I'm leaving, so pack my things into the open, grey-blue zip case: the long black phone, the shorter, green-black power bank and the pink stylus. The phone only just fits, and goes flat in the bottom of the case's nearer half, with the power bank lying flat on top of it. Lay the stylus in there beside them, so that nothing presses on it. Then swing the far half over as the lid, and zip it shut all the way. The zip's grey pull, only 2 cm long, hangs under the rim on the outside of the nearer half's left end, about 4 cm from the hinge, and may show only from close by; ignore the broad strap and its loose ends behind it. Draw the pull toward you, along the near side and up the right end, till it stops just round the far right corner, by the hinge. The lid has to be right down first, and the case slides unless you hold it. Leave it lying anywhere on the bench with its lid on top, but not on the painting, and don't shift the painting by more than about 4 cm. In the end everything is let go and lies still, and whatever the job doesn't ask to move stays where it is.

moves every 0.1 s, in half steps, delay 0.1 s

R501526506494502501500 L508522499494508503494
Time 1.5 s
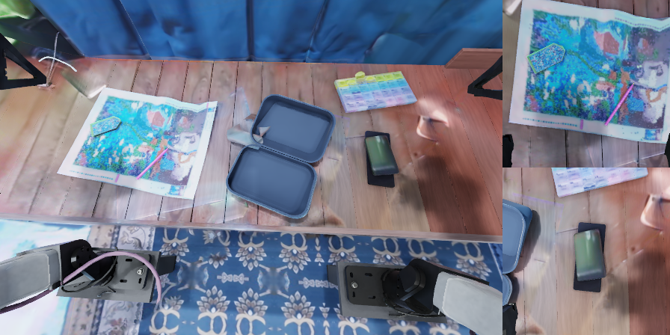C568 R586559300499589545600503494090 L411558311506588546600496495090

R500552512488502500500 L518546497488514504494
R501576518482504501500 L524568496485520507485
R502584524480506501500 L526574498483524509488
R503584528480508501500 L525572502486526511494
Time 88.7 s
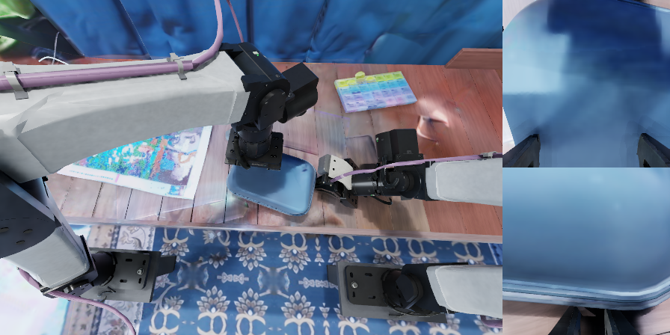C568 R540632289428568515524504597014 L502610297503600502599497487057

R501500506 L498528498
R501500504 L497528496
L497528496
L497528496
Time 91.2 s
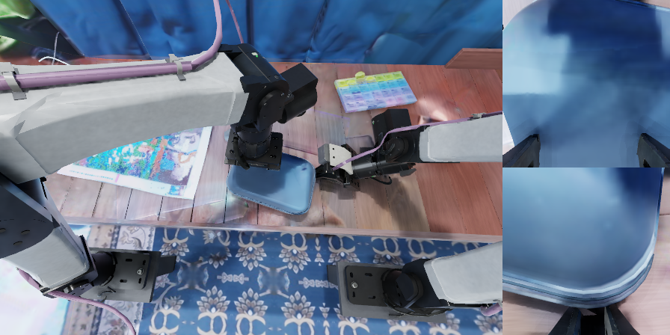C568 R542632296427568504507501600014 L502610297503600503599497487057

R498506486495476495500 L498548498
R497506480491474495500 L497548496
R498506474489474496500 L497548496
R498508474489474494500 L497548496
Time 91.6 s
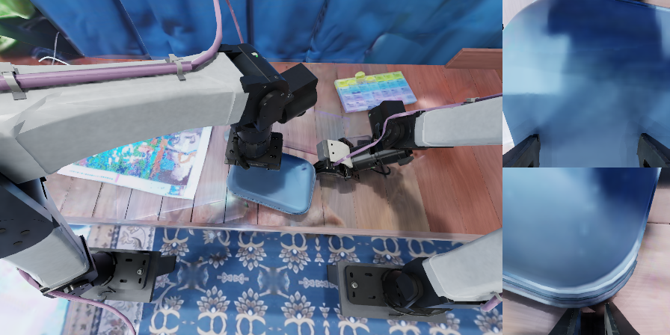C568 R542632300427569499496498600014 L502610297503600503599497487057

R498506474489474494500 L498548498
R498506474489474494500 L498548498
R498506476489472494500 L497542496
R498506476489472494500 L497536496
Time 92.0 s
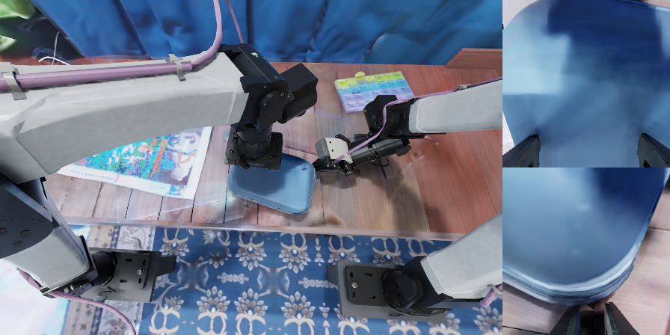C568 R542632301428569491485498599014 L502610297503600503599497487057

R497506472487470492500 L497530496
R499506470487470492500 L498524498
R501506469485476492500 L498526498
R501506471485480492500 L497526496
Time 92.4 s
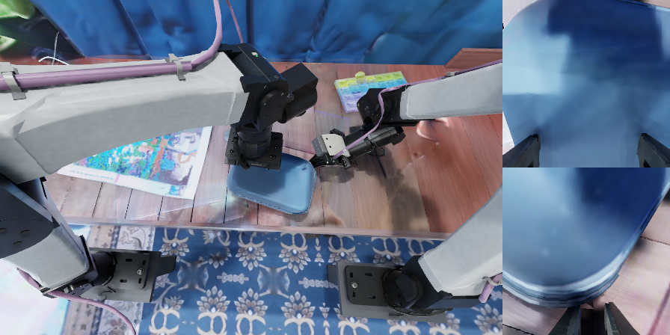C568 R540632304430569484473495596014 L502610297503600503599497487057

R502506473485484492500 L497526496
R503506471485486492500 L497526496
R505506467484490490500 L497526496
R506508461482492491500 L497526496
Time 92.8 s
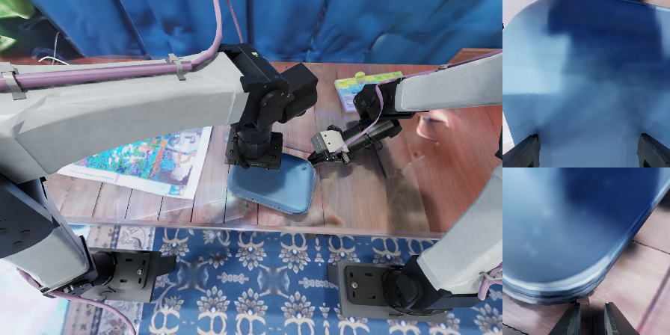C568 R540631306430569481468494594014 L502610297503600503599497487057

R505508459480494491500 L498526498
R505508459480494491500 L497526496
R505510459480496489500 L498526498
R506508463482496491500 L497526496
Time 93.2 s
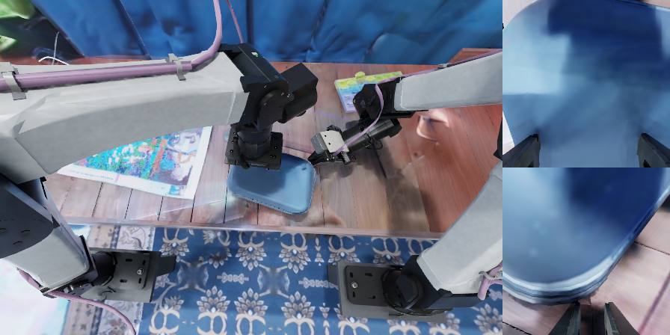C568 R540632305431569479466495594014 L502610297503600503599497487057

R505506471487498492500 L497526496
R504504475489498496500 L498526498
R503504479489498496500 L498526498
R501504482491498497500 L497526496
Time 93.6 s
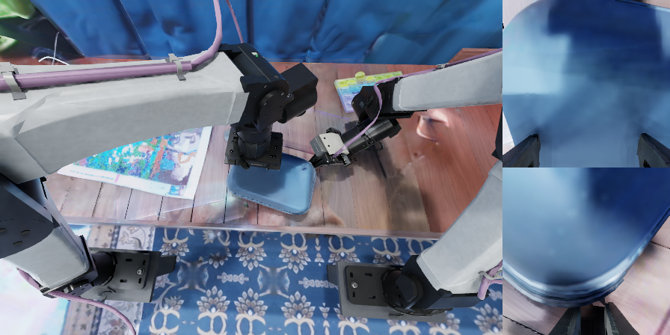C568 R541632304433570476465499594014 L502610297503600503599497487057

R501504484493500497500 L497526496
R500502488 L497526496
R498502490 L498526498
R498502490 L497526496
